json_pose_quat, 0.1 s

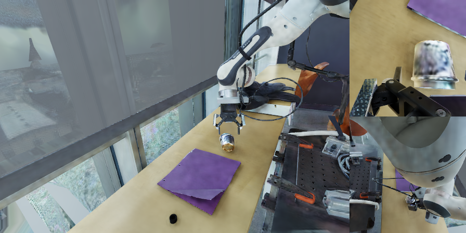R 580 -139 71, -21 40 -89, 88 48 0, 88. Camera 316 579 517, 59 -70 -40, -79 -61 -9
{"arm": {"position": [0.580, -0.139, 0.071], "rotation": [0.197, -0.498, -0.836, -0.120], "gripper": 0.088}}

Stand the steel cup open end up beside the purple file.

{"arm": {"position": [0.583, -0.132, 0.037], "rotation": [0.236, -0.510, -0.815, -0.144]}}
